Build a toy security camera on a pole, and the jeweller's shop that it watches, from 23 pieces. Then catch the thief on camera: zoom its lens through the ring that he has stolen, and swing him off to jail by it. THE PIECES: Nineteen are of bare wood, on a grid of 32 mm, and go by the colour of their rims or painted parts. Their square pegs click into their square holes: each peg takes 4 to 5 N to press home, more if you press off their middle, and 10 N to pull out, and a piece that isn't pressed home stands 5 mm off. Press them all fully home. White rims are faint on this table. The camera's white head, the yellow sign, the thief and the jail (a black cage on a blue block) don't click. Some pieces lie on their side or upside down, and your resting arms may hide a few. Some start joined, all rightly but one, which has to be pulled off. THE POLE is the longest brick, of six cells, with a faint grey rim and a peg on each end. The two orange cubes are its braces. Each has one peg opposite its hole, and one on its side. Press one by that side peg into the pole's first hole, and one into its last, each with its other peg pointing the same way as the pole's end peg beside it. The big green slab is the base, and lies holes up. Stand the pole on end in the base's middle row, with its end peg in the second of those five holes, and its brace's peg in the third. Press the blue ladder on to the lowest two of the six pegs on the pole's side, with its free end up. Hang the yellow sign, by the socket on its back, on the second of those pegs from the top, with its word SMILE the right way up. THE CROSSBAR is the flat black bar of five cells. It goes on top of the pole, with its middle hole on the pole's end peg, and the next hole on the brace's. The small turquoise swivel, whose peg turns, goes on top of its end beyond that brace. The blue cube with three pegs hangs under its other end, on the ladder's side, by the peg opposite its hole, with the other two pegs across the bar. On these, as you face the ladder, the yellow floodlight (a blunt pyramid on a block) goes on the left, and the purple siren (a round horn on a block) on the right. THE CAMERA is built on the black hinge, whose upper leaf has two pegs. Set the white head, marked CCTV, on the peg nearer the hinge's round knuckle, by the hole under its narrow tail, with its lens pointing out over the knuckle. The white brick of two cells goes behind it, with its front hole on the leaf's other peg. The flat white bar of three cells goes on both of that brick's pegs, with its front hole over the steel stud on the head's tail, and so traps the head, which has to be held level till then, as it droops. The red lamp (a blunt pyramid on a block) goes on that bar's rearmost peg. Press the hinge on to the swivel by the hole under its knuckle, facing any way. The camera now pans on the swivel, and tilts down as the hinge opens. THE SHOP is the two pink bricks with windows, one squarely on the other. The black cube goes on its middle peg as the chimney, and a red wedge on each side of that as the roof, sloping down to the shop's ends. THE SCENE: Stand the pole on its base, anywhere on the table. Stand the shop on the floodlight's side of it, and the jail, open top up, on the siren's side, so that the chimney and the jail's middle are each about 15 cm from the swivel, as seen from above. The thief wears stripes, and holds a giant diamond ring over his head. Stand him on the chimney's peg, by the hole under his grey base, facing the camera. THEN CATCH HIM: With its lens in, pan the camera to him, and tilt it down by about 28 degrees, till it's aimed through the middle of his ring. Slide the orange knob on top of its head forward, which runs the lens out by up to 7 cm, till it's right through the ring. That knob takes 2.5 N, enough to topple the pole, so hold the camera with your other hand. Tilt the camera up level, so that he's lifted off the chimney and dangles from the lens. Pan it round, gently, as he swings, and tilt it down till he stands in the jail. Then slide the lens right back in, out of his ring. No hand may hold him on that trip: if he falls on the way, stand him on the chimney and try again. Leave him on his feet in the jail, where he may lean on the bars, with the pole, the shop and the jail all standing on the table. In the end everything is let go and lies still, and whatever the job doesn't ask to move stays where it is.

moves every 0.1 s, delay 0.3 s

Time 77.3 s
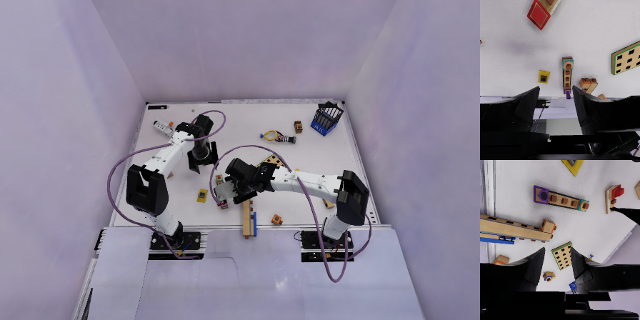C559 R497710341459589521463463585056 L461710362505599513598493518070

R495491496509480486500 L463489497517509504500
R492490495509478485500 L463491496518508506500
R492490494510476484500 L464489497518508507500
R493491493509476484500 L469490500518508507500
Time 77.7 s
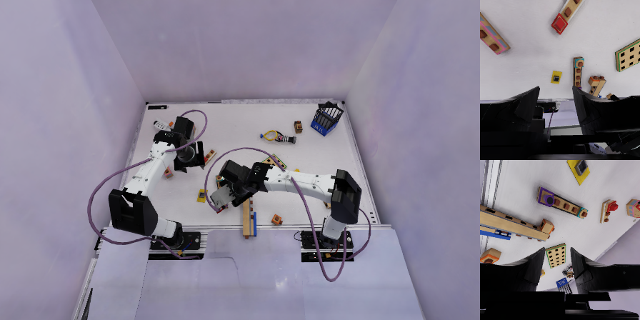C559 R494709340464591520445462574056 L447703359506595530599490512070

R494491493509475483500 L472493502516507508500
R495492493509475483500 L476496502513506507500
R495492492509475483500 L480497503511505507500
R496492491509475483500 L483497505510504506500
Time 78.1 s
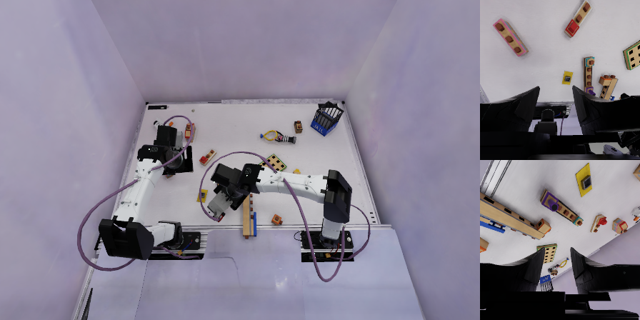C559 R489707338470593519426465557056 L437699355504590544600493507070

R496492490509475483500 L486498506509504506500
R496492490508474483500 L490499507507503504500
R496492490508474482500 L493500509505503503500
R497493490508474482500 L494500510504502502500
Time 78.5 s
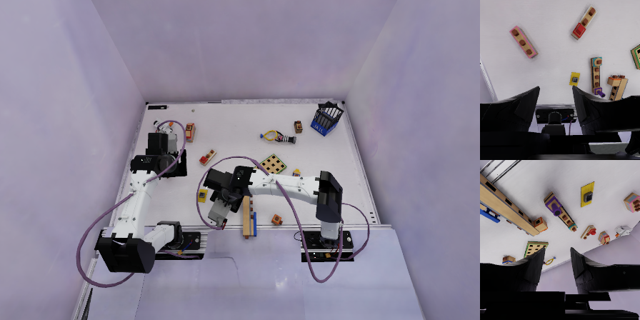C559 R485705336477595520411471536056 L432698353501586552600497503070

R498494489508475482500 L495501509503501502500
R500495489507476483500 L496501509503501502500
R501495489507477483500 L497501509503501501500
R502499491506479484500 L497501509503501501500
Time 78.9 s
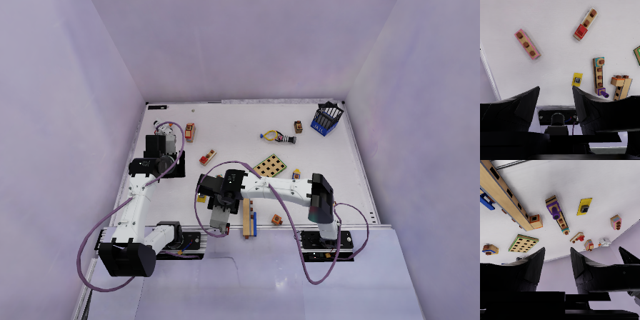C559 R481704333482596521403480511056 L431697353500584554600499502070

R502502492506481485500 L497501509503501502500
R503513495505485487500 L497501509503501501500
R504518498504489490500 L497501509503501501500
R504519501504493492500 L497501509503501501500
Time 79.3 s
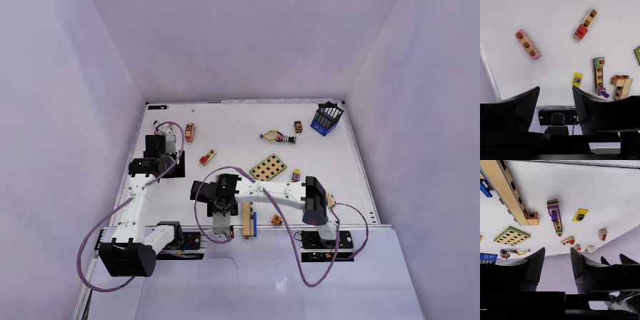C559 R478704329488597522401490490056 L430697353500584554600499502070

R506521502503495493500 L497501509503501502500
R504518502503497495500 L497501509503501502500
R504516502503498496500 L497502508
R504514502503498496500 L497502506
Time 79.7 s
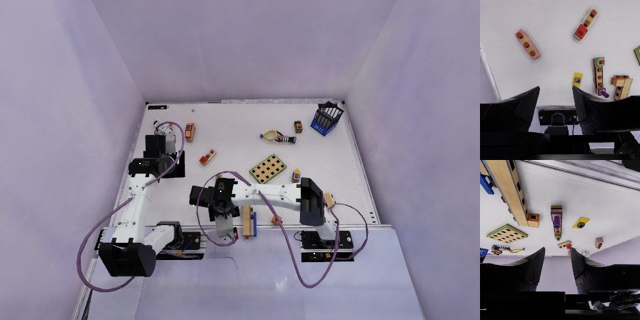C559 R478708328493597523402497480056 L430697353500584554600499502070

R504511502503499496500 L497502505
R504510502502499496500 L497502505
R505511503502499496500 L497502505
R506513502502499496500 L497502505
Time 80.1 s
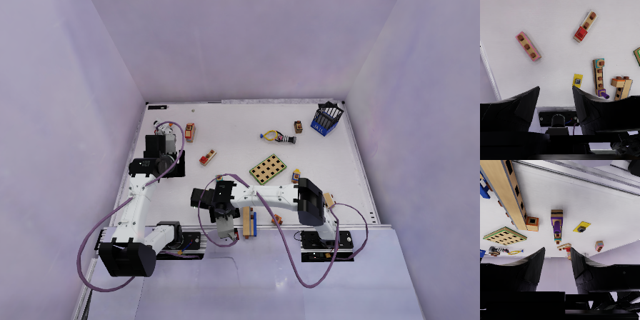C559 R478712328493597523402498479056 L430697354500583555600499501070

R507512502502499495500 L497502505
R506508502502499496500 L497502505
R506504503502499496500 L497501505
R507504502502499496500 L498501504
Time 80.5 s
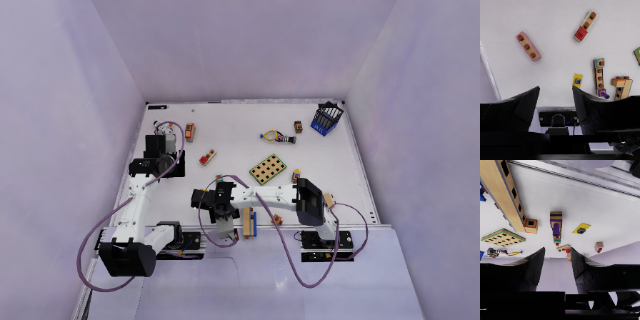C559 R478714328492597523402497479056 L430697354500583555600499501070

R507504502502499495500 L498500503
R507504502502500495500
R507503502502500495500
R507503502502500495500
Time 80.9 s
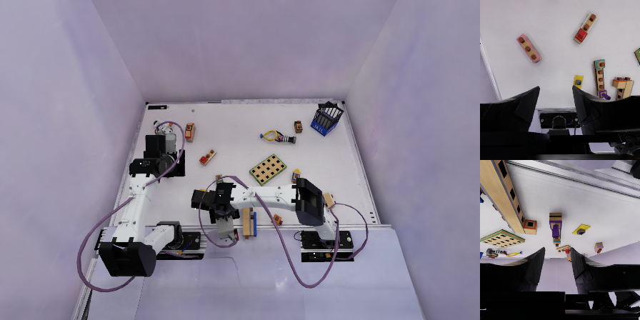C559 R477715328492597523402497478056 L430698355500583556600500500070

R507502502502500495500
R507502502502500496500
R506502503502500496500
R506502503502500496500
R507502502502500496500
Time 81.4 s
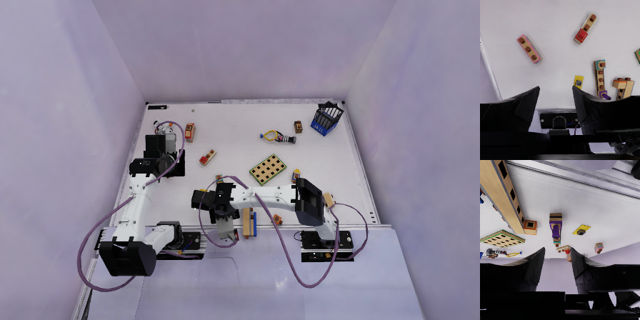C559 R477716328492597523402497478056 L430698355500583556600500500070

R507502502502500495500
R507502502502500495500
R507502502502500495500
R507501503502500496500
R506501503502500496500
R505501502502500497500
R505501502502499497500
R505501502502499497500
R506501502502500497500
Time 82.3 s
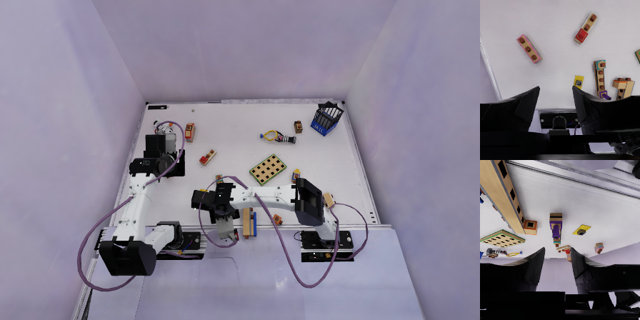C559 R478716329493597524402498478056 L430698355499583556600500500070

R506501502502500497500
R506501501501500496500
R506501501501500496500
R505501501501500497500
R504511503501501497500
R503520504501501497500
R503530505501502497500
R503534505501502497500
R502526504501502497500
R501520505
R501515506
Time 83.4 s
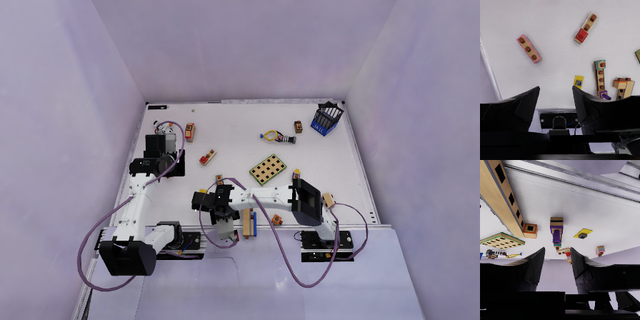C559 R478721329494597524402500478056 L430698355499583556600500500070

R503516506
R505513505
R506513505501502498500
R506512505501502498500
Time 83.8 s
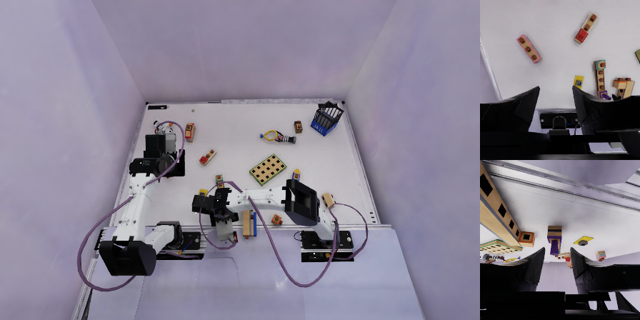C559 R476727329494597524402499478056 L430698355499583556600500500070

R506512506
R506511506501502498500
R507511506501502497500
R507512505501502497500
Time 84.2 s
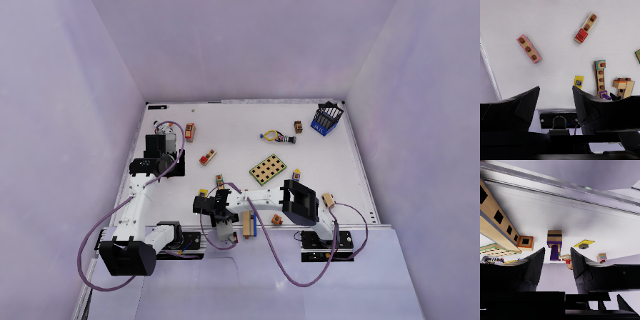C559 R477730329494597524402499479056 L430698355499583556600500500070

R507510505501502497500
R508508504501501497500
R508506504501501497500
R508504504501501497500
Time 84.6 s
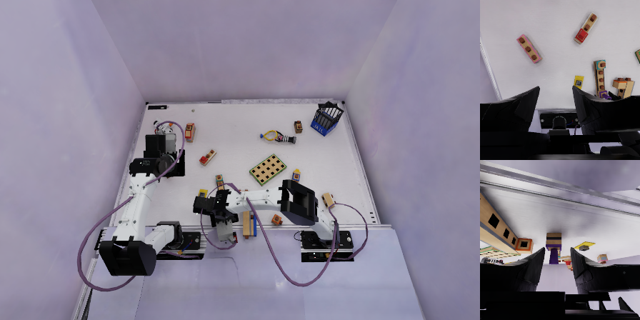C559 R476732329494597524402499479056 L430698355499583556600500500070

R507503505501502497500
R507503505501502497500
R507503504501502497500
R507503504501501497500
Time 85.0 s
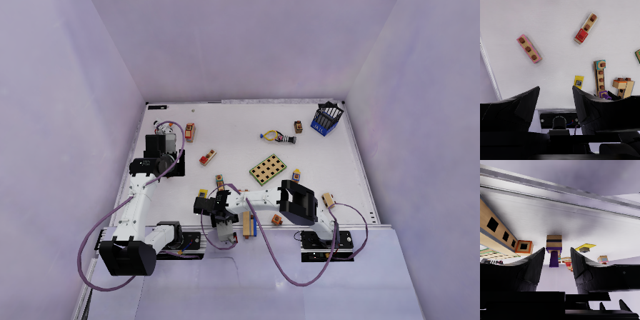C559 R477733330494597524402499479056 L430698355499583556600500500070

R507503504501501497500
R507503504501501497500
R507503504501502497500
R507503504501502497500
R506503504
R506502504
R505502504
R505502504
R505502504
R505501503
R505502503
R505502503
R504502502
R504502502
R504502502
R504501502
R504501502
R504501502
R504501501
R504501501
R504501501500501499460
R504501501500501499460
R504501501500501499460
R503501500500500499470
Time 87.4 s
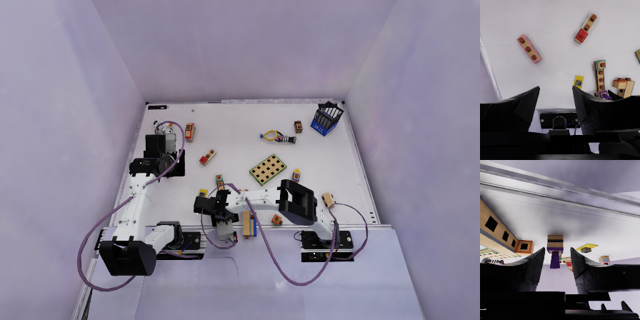C559 R477733330495597524402500480050 L430698355499583556600500500070

R503501500500500499470
R503501500500500499470
R503501500
R503501500
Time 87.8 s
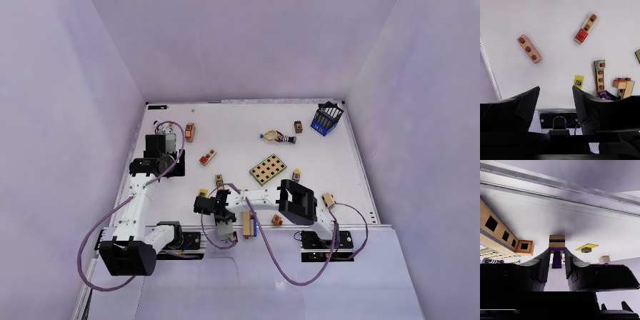C559 R477733331495597525402500480031 L430698355499583556600500500070

R503501500
R503501500
R503501500
R503501500
R503501500
R503501500
R502488500
R501475500
R504455503500502499490
R505436505499504500490
R511438516500511503490
R522448524499518503490
R524462520499517503490
R526469523499520503490
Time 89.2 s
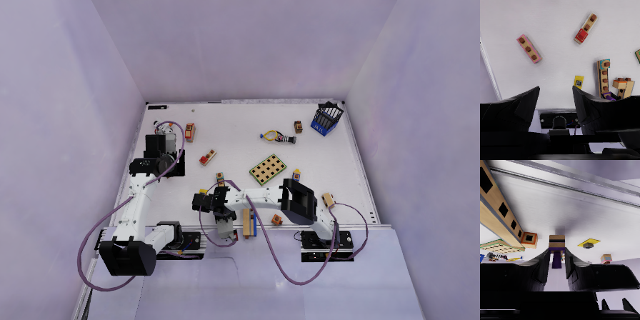C559 R478726332499597524402503481031 L430698355499583556600500500070

R524471522500522505490
R516471516500517507490
R519471518501519507490
R523471520501522508490
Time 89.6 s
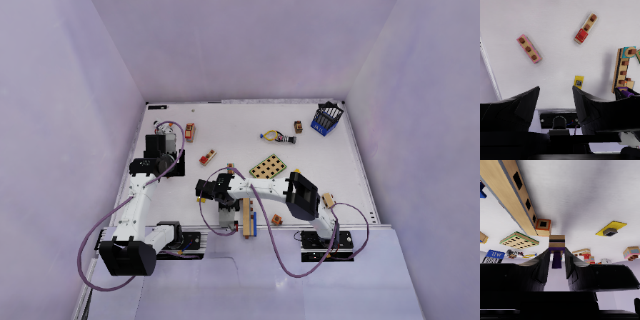C559 R487722340506597523400507499031 L430698355499583556600500500070

R530473522501526507490
R535475523500528506490
R539477520500529505490
R539479516500528504490
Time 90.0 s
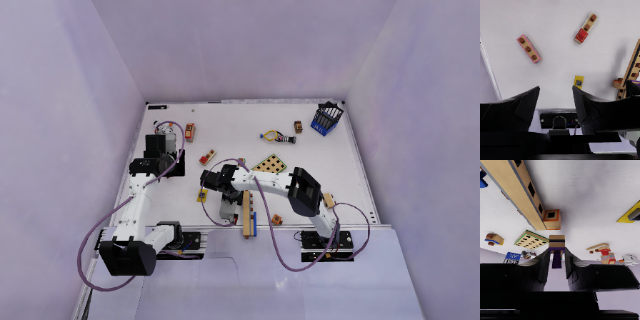C559 R494720347509597522402505519031 L430698355499583556600500500070

R540479513500528504490
R539479511500528504490
R539479510500529504490
R539479508501529504490
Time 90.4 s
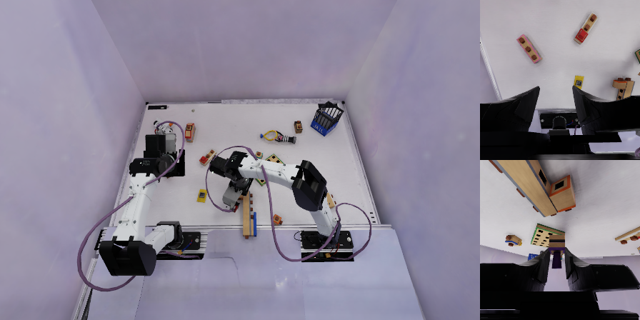C559 R504718355514597520410504543031 L430698355499583556600500500070

R539480506501529504490
R539480503501529504490
R538480502501529504490
R538480501501529503490
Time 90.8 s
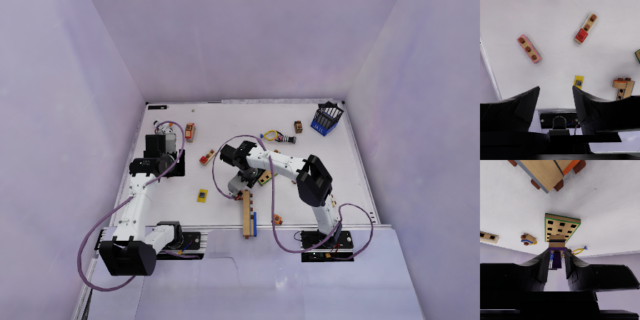C559 R516717361519597516425504566031 L430698355499583556600500500070

R537480498501529503490
R537481496501528503490
R537481494501528502490
R536480493502529502490
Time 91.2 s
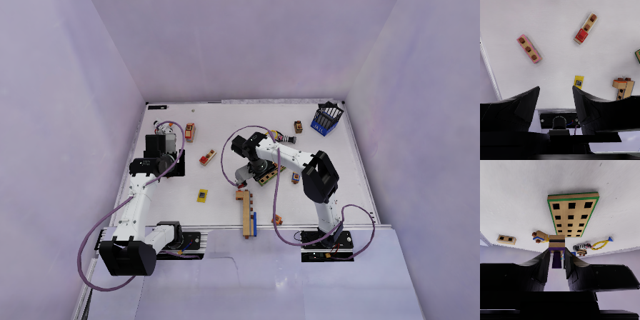C559 R530715366524597510450503586031 L430698355499583556600500500070

R534480492502529502490
R533481491502528502490
R531482489502527502490
R528482488502525502490
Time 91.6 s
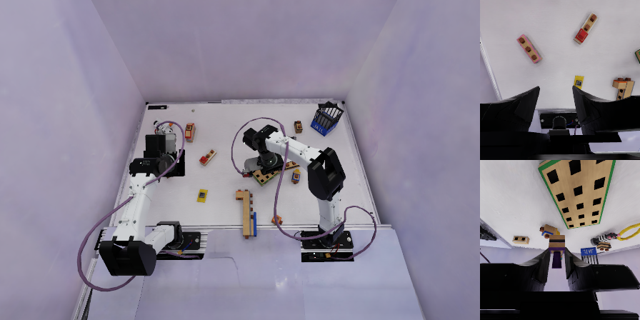C559 R542714367527596504476503597031 L430698355499583556600500500070

R524483487502523501490
R521484488502521501490
R518491488501519501490
R515497489501516502490
